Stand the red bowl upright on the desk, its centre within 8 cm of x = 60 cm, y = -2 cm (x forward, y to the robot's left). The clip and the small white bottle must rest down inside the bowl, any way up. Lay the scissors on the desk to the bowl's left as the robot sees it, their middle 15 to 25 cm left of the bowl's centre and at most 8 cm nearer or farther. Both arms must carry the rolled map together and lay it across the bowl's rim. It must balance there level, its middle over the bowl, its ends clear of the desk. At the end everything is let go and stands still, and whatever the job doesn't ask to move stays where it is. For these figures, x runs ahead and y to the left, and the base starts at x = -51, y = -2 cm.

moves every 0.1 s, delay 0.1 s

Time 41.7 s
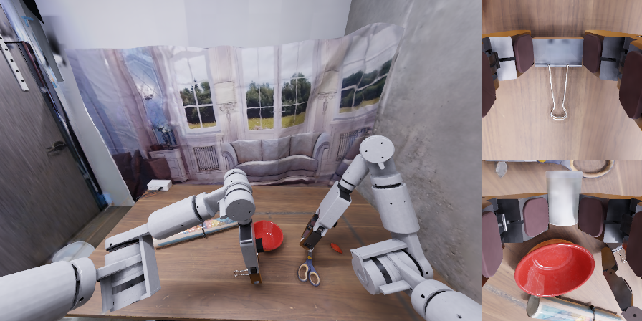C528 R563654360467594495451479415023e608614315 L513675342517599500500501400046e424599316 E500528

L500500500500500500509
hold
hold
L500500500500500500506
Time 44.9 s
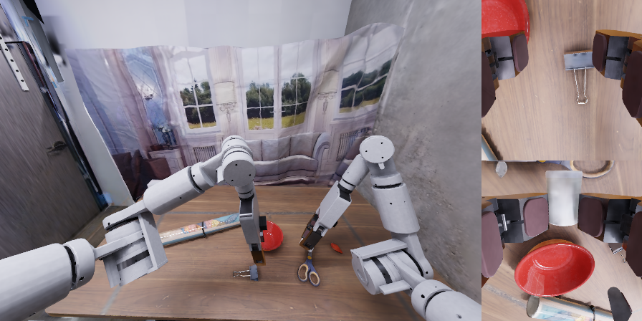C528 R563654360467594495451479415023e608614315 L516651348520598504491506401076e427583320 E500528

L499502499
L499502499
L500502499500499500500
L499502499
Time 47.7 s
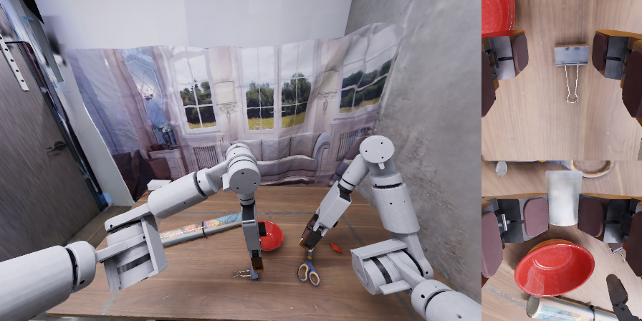C528 R563654360467594495451479415023e608614315 L514657346516599502496503400076e427585319 E500528

L499502499
L499502499500499500500
L499502500
L499502499499499501500
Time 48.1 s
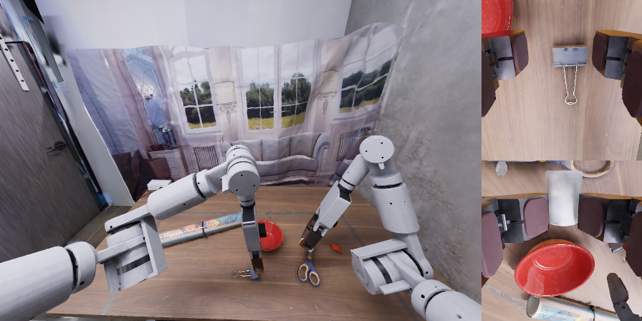C528 R563654360467594495451479415023e608614315 L514658345517599502497503400076e427585319 E500528

L499503499
L500502499
L500502499500499500500
L500502499
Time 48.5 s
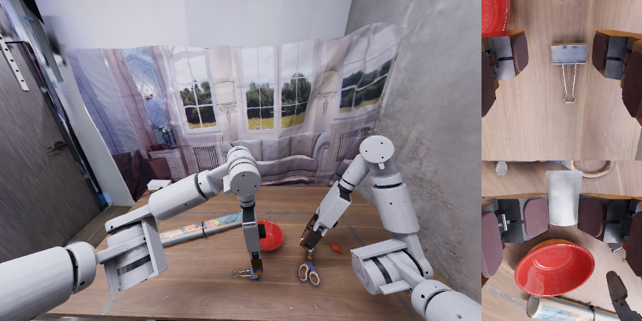C528 R563654360467594495451479415023e608614315 L514659345516599501498502400076e427586319 E500528

L499502499
L499502500500499501500
L499502500
L499502499
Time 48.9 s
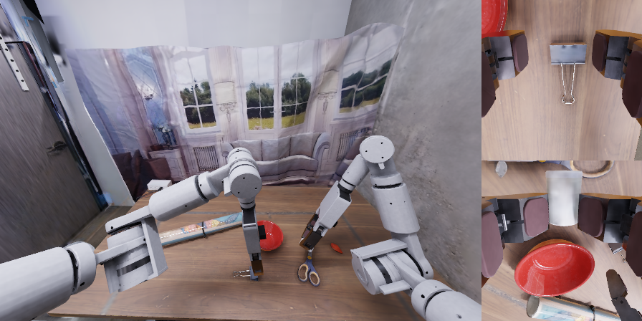C528 R563654360467594495451479415023e608614315 L513660345515599501499502400076e427586319 E500528

L500502499499499500500
L499503499
L499502499
L499502499500499500500
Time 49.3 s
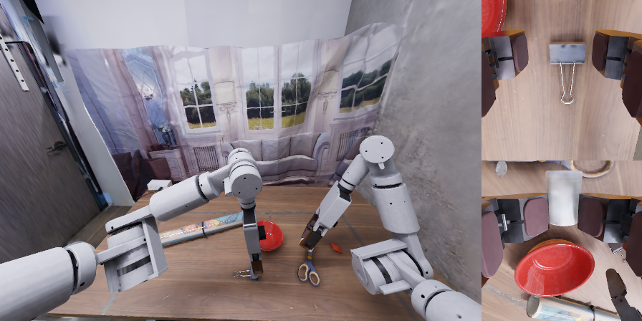C528 R563654360467594495451479415023e608614315 L513661344515599501499501400076e428586319 E500528

L499502499
L500503499
L500502499500499501500
L499502499
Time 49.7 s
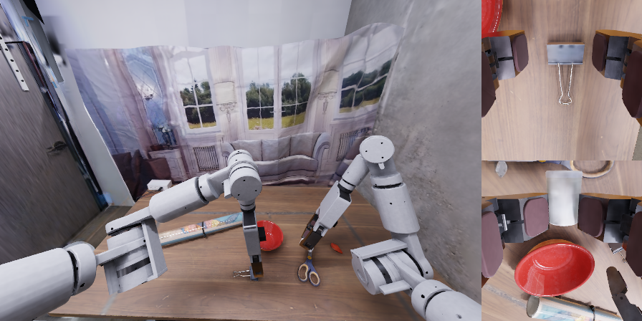C528 R563654360467594495451479415023e608614315 L513662344515599501500501400076e427587319 E500528

L499502499
L499502499499499500500
L500502500
L499502500
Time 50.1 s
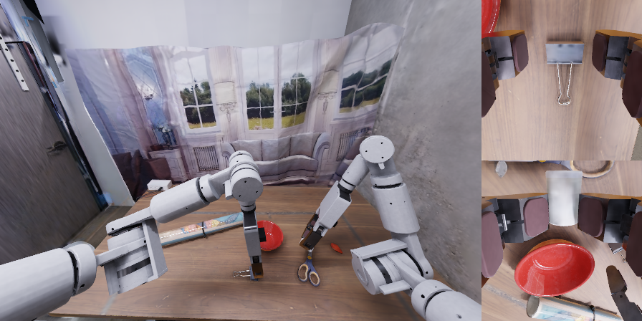C528 R563654360467594495451479415023e608614315 L513662344514599501501501400076e428587319 E500528

L499502499500499501500
L500503499
L500502500
L499502499
